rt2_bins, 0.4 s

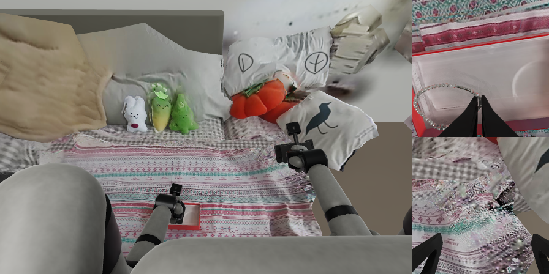R 591 -280 280, 74 -14 -66, 2 -98 22, 89. L 412 191 71, 26 1 -96, -17 -98 -6, 4. Base. Camera 65 58 901, 69 0 -72, -1 -100 0

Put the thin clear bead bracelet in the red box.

0 128 128 128 128 128 128 3 130 128 124 128 128 129 214 128 128 128
